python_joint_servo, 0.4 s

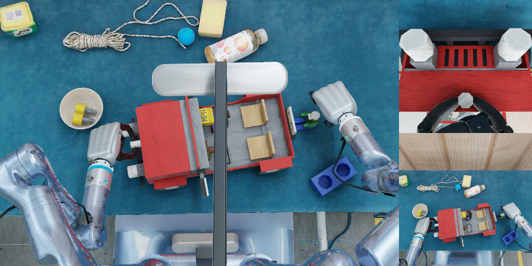R joints 47 -69 -7 -86 -62 47 -19, 427 -309 83, -14 31 -94, 91 42 1, 50, tips -36 93 120, -52 131 136, -53 87 95, -55 85 65, -70 83 53. L joints -58 -90 17 -123 25 105 4, 328 178 122, 13 -78 -62, 99 16 0, 16, tips 19 102 111, 43 112 135, 38 76 82, 48 75 63, 62 70 51. Camera 49 14 1346, 25 0 -97, 0 -100 0
right.servo_j([0.818, -1.206, -0.123, -1.493, -1.086, 0.826, -0.339])
right.gripper.move(0.050)
right.move_thumb(-0.036, 0.093, 0.120)
right.move_index(-0.052, 0.131, 0.136)
right.move_middle(-0.053, 0.087, 0.095)
right.move_ring(-0.055, 0.085, 0.065)
right.move_little(-0.070, 0.083, 0.053)
left.servo_j([-1.015, -1.568, 0.297, -2.142, 0.442, 1.824, 0.077])
left.gripper.move(0.016)
left.move_thumb(0.019, 0.102, 0.111)
left.move_index(0.043, 0.112, 0.135)
left.move_middle(0.038, 0.076, 0.082)
left.move_ring(0.048, 0.075, 0.063)
left.move_little(0.062, 0.070, 0.051)

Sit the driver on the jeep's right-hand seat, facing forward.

right.servo_j([0.817, -1.250, -0.120, -1.504, -1.030, 0.842, -0.407])
right.gripper.move(0.046)
left.gripper.move(0.000)
left.move_thumb(0.019, 0.101, 0.111)
left.move_index(0.043, 0.111, 0.135)
